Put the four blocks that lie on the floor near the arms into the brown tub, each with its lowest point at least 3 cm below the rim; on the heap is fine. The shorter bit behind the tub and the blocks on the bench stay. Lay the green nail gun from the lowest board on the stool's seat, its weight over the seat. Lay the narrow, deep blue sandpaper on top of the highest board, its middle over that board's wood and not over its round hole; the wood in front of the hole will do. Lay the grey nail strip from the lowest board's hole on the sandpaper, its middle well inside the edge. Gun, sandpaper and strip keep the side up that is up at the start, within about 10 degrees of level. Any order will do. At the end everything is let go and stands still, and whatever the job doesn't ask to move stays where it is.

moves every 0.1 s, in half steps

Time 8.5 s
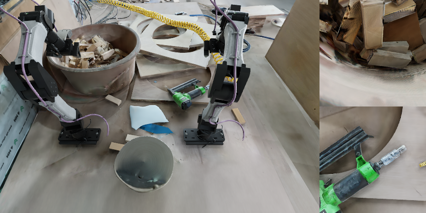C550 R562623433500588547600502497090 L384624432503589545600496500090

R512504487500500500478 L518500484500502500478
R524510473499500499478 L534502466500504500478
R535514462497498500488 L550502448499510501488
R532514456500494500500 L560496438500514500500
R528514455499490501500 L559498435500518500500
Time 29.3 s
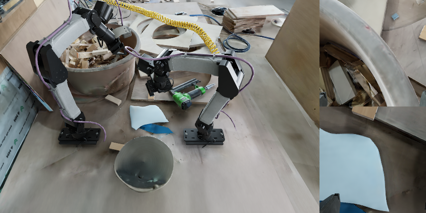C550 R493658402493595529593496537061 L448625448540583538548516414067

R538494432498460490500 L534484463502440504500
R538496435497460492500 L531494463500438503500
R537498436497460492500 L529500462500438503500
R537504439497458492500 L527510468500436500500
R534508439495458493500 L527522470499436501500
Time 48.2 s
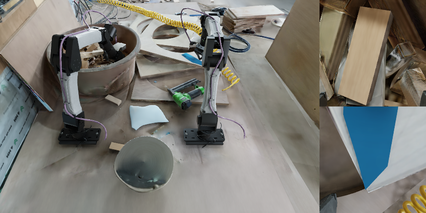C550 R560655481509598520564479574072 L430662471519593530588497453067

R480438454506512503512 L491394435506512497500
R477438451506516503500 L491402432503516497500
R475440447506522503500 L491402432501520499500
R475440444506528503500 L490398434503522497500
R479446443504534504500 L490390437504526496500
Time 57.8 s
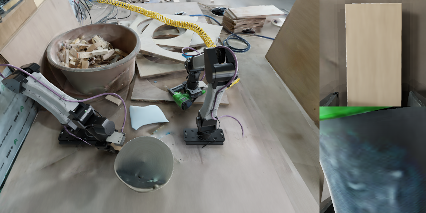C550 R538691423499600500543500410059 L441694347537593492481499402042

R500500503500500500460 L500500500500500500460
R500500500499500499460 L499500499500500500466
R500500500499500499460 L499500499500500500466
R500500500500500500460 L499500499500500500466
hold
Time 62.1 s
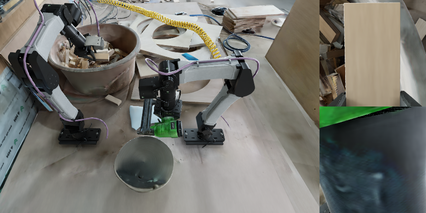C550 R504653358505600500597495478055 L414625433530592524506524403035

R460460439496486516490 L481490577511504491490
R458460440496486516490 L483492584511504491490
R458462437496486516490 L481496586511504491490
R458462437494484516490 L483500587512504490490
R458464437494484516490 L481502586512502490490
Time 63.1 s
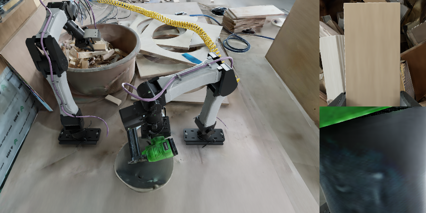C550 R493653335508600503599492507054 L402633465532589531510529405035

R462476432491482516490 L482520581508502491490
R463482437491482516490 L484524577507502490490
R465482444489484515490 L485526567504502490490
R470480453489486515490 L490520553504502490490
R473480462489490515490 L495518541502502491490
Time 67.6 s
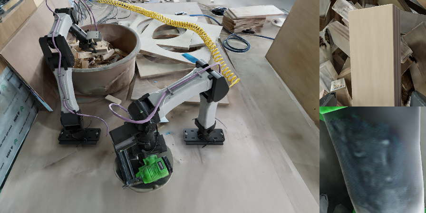C550 R484654319501600497597500523079 L397645483538588530512527404053

R504414520503500503500 L507406471521500503500
R514438550503500503460 L515394457521500503500
R518462576502502507460 L522400449517500505500
R517476594499502510475 L530424438510502507515
R517476597496498516500 L532444432505502507514
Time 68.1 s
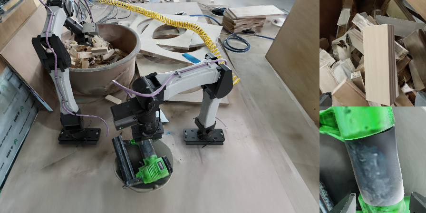C550 R484643329495600494598506521038 L399630477536585539511538408063

R510480590498494514500 L538456426502502510508
R507488585499492513500 L536456425503502511500
R502494581501490511500 L535458423505502513500
R505496580500488508500 L532462424505502515500
R504492579502488507500 L532468424505504515500
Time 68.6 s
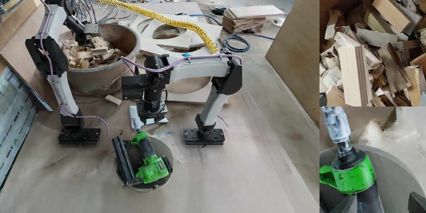C550 R485641348489599495597512521037 L406624464533586538504539408067

R504492579502486507500 L530476422505504515500
R508494578503484503500 L529482421504504517500
R512496579503484503500 L528486422504504517500
R513496577504484501500 L528488425505504518500
R512496579504484501500 L526492424505504518500
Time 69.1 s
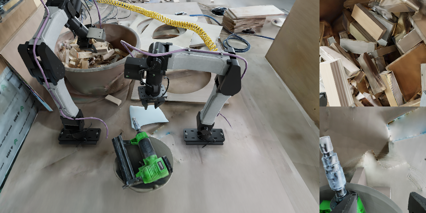C550 R485640366488599497596512524037 L414622450528589536494539408067

R511496577504484501500 L526494424505502518500
R508496578506482503500 L525494425506502517500
R502494578506482503500 L524496427506502517500
R498496579506482503500 L521500427506502517500
R497496581507484501500 L521504427505502518500
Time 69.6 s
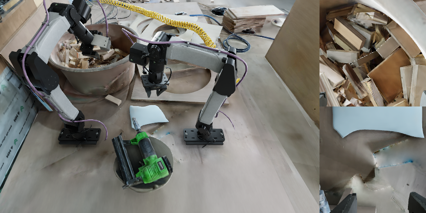C550 R487640383489599500595511529037 L422622436523591535483540410067

R497498581507484501500 L519508428507502520500
R498496582507484501500 L518512430507500520500
R498496585507486501500 L515518433507500520500
R500496586507486501500 L514524437505500521500
R500498586510486501500 L513530441505500521500
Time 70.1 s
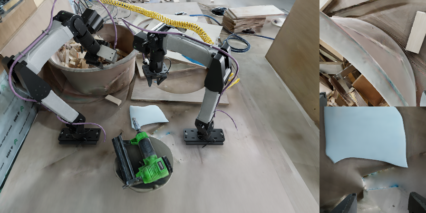C550 R488640400489599503594509534037 L429626422515593534471537412067

R500498586510486501500 L512540449505498521500
R498498588510486501500 L509546454507498520500
R496496591510486501500 L507550463509498519500
R497496592510488501500 L507550471511498518500
R498498591510488501500 L509552481511498515500
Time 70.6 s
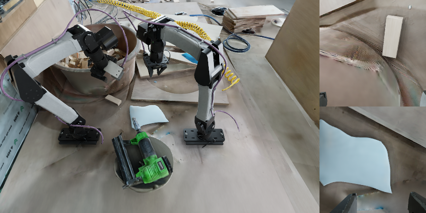C550 R488640417489599506592508539037 L433638411504595530460529413067

R503498589511488499500 L511554488512498514500
R503500589511488499500 L511558494510498512500
R503502589510490498500 L513560498510500512500
R503506589508490500500 L511564502510500512500
R503510589508490500500 L512570505509500514500
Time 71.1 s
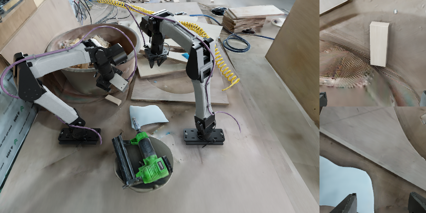C550 R488640435489599510590505543037 L436651407494596529454523414067

R504514588508490500500 L510572507508502512500
R501518588508490500500 L512570508506502514500
R501524585508492500500 L509570511506502514500
R501530585508492500500 L509570514503502514500
R501536579508492500500 L500566524502502513500
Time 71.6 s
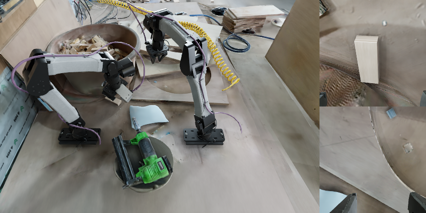C550 R489645450490599512588503547037 L437667407485595526450515415067

R498538574510494501500 L493556531501502511500
R494532560510494501500 L490540532500502508500
R494530548509496502500 L483528533498500509500
R492526541510498504500 L481520529496502507500
R493526537509500505500 L481516526496502507500
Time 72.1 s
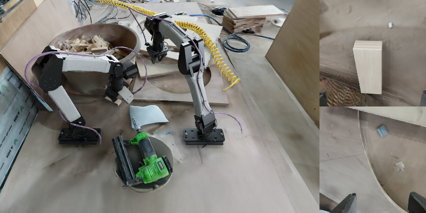C550 R489651458490598514587501550037 L435675413479595521450508414067

R496528531506500503500 L486510525497504506500
R497526527 L492504520
R497526524 L495500520500502500500
R498528520 L495498520500502500500
R499532518 L495498520497502500500
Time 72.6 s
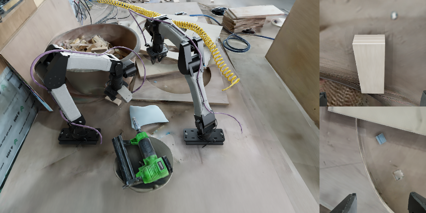C550 R488654460490598516586501551037 L433677416477596518450505413067

R499532518 L494500519
R498526517 L495500514
R499520516 L498498509
R501516514 L500496506
R501516514 L500496506
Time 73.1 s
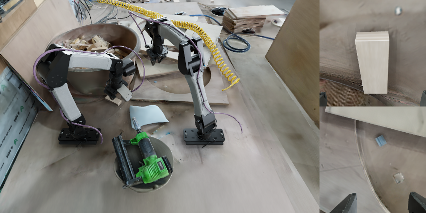C550 R488656461490598516586501551037 L432677417477596517449503414067

R501514511 L500496506
R501514511 L500494506
R502512510 L499496504
R500508508 L499496504
R499504504 L497496503
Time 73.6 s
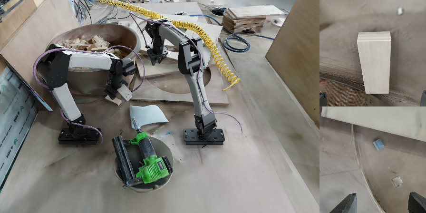C550 R488658462489598517587501550037 L433677418478596517449503414067

L499496501
hold
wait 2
R500520500 L499504501503498500492
R500540500500498500500 L499512501507498498492
R500556503 L499520504510498498495
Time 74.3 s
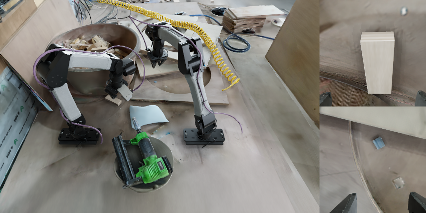C550 R489664461491599514586501550037 L433678418478596518449505414060

R498552509506496503500 L496528502510498498500
R492540517510496507500 L496528499510498498500
R490536520512494508500 L497526500510498498500
R490532523512496508500 L497526500508498497500
R491534522512496508500 L497526500508498497500
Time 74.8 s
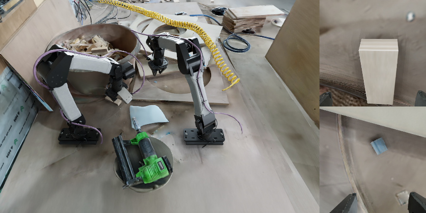C550 R489678461492599513585500552037 L432683419479595522449508414060

R490538520510496507500 L497526500507498498500
R489542517507496507500 L499526499
R488540519506498505500 L497528500
R489542517504498504500 L494532497
R491530513 L494528495
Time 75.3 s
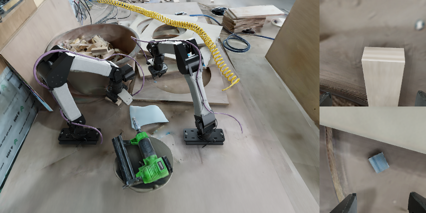C550 R489687463490598515585500553037 L432686420481595525450512414060

R493526510 L493532493
R493520510 L491532492
R493518507 L490532491496500504500
R495520506 L490532491496500504500
R495518506 L491530492
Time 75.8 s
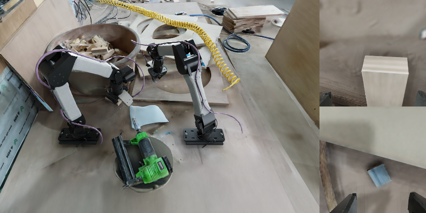C550 R488691464490598516584500554037 L433688420481595525450513414060

R495518506 L490532491496498504500
R496514504 L490528491496498504500
R497514503 L487530491
R497514503 L487532491
R496514502 L485534489496500504500
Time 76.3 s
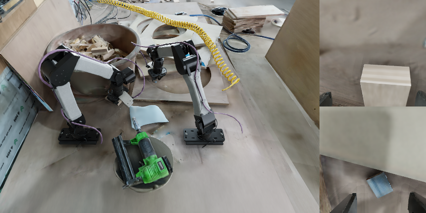C550 R488694465490598517584500554037 L433691420481595525450512414060

R497512500 L487528491496500504500
R497506500 L488522489
L490518491
L488518489496500504500
L487518488496500504500
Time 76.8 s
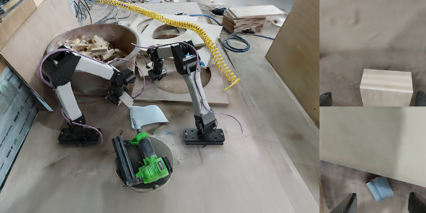C550 R488695465490598516584500554037 L432692420481595525450513414060

L487518488496500504500
L488514489496500504500
L494508495
L499504499
hold
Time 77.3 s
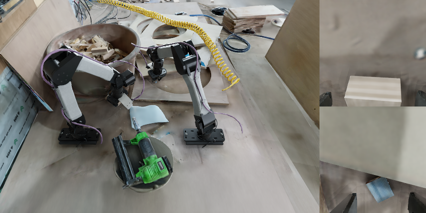C550 R488695465490598516584500554037 L431694419479595524450510414060

hold
hold
R499504501 L499500499500500500460
R499510501 L499500499500500500460
R499512501 L499500499500500500460
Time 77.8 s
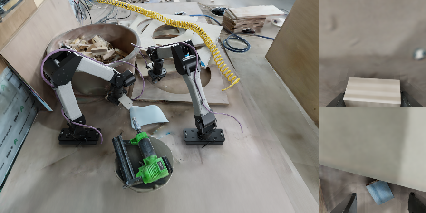C550 R487696465489598517584500554037 L431694419479595524450510414035

R500514500 L500498500500500500465
R501516499 L500498500500500500465
R503512497500500500464 L500498500500500500465
R503512494500500500464
R505512494499500499484
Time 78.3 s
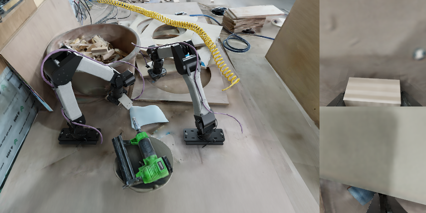C550 R487696467488597519584500554000 L431694419479595524450510414035

R505522486494500497500
R504514490
R504510490
R500500500500500500500 L500500500
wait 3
R500494500
R500486500
R499478499503496503500
R497470497507490504500
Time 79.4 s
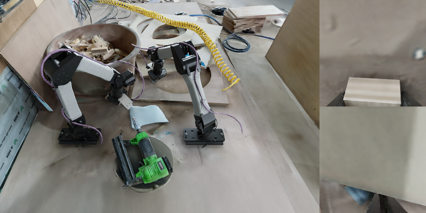C550 R487696466488598518584500554000 L431694419479595524450510414035

R494468495515480511500
R490464493522470517500
R486464495527464524500
R480464504531460528500
R474468511534458531525
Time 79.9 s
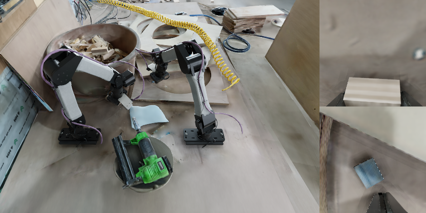C550 R488696464476594524573501568004 L431694419479595524450511414035

R471470514534456534525
R468476514533454535518
R467480513530454535500
R468482511527458533500
R471484506521462530500
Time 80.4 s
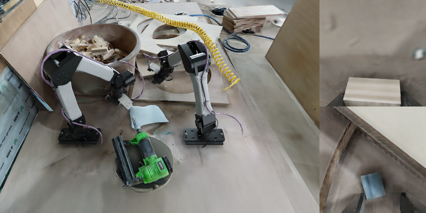C550 R485696466454584529555501583025 L431694419479595524450511414035

R475484501515472522500
R477484501511482515500
R483488498506490511500
R487494496503494508500
R491496495500496506500
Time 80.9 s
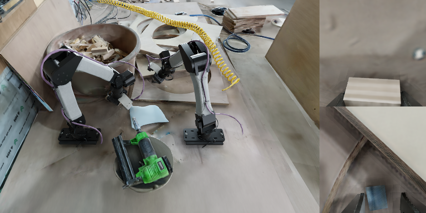C550 R483694467446579529548500588025 L431694419479595524450511414035

R493496496502496504500
R494496497
R497498497
R497496497
hold
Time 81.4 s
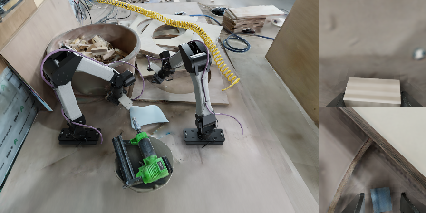C550 R482694466444578529547501588025 L431694419479595524450511414035

hold
R499496501
R499496501
R499496501
R501496501
R501496501
R500496503
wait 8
R499502501
R499508501
R499510501
R499514501
R500518500
R501520499499500499475
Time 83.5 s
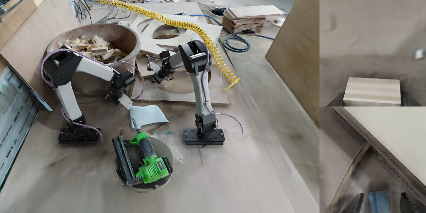C550 R482694467444577530547500588018 L431694419479595524450511414035

R503522497497500500475
R504522496496500499491
R503522494
R501522493
R501522493
R503522494
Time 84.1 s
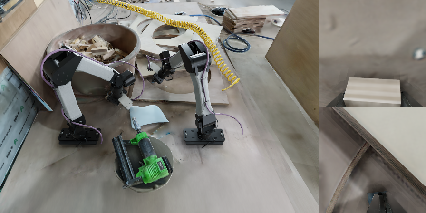C550 R482695467444577530547500588000 L431694419479595524450511414035

R503518494
R501510496
R503510494
R503510494
R503510494
R503510494
R504510496
R504510496
R504508496
R503508494
R503508494
R504508496
R504496496
R504484496
R502482491499498499500
R502480491499494499500
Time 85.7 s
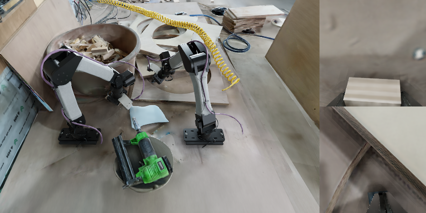C550 R481695467443577530546500589000 L431694419479595524450511414035

R502480491499494499500
R501480490
R501482493499496499527
R501482496500498500527
R501488493499498499519
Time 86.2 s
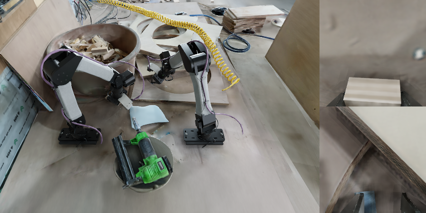C550 R482695467443577529545500589027 L431694419479595524450511414035

R500490494
R501496496
R501502496
R501504496
R503510494
R503514494
R503514494
R503514494
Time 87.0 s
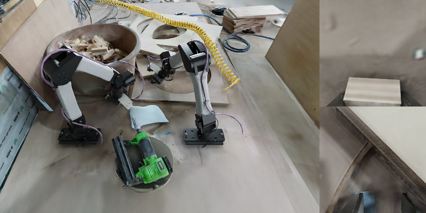C550 R481695467442577528545501589027 L431694419479595524450511414035

R505514494
R505514494
R505514494
R505514494
R505514494
R505514494
R512514492
R518514489
R526514486
R535514483
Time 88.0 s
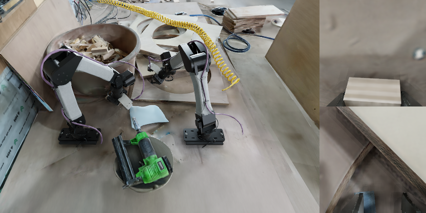C550 R481695467440574528544501590027 L431694419479595524450511414035

R542514478498500493500
R553514475495500490500
R558514475494502489500
R558514478494504486500
R549502479494504486500
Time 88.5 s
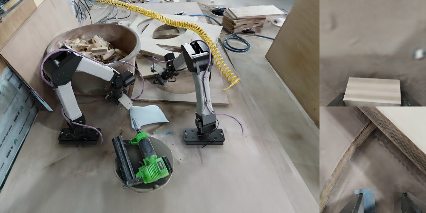C550 R485695465438573528542501591027 L431694419479595524450511414035

R539488481494504486500
R532474483495504487500
R528458487497504489500
R521454492496502480500
R513450498495500473500
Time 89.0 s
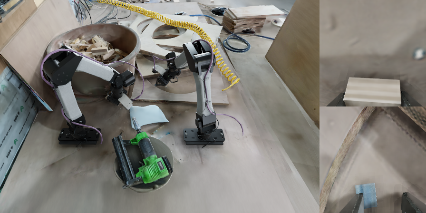C550 R490695461444580523544506590027 L431694419479595524450511414035

R503452506493496464500
R498454509492494458500
R492468503491490454513
R498488493486492450513
R506500487485492451508
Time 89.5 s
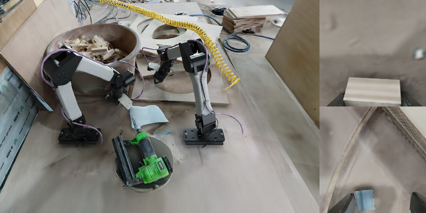C550 R488693462465593512541503591040 L431694419479595524450511414035

R509498490487494455500
R510492495491494462500
R507486501496494466500
R504484501497494470500
R503480503500496479500
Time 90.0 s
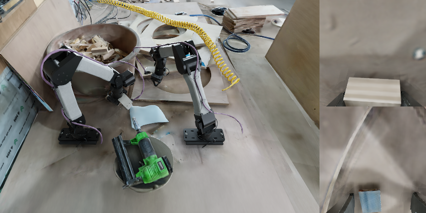C550 R489697461486599503538503592040 L431694419479595524450511414035

R503478503504498487500
R502478504505498494500
R500478506506498497500
R499478504
R499478504
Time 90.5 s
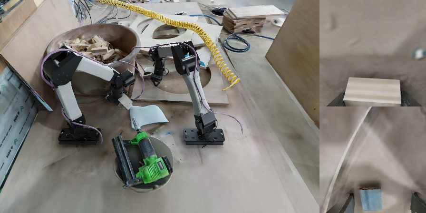C550 R489697460489599502538502593040 L431694419479595524450511414035

R497478506
R496478507
R493480510507500501500
R492480512507500504500
R491482510506500503500
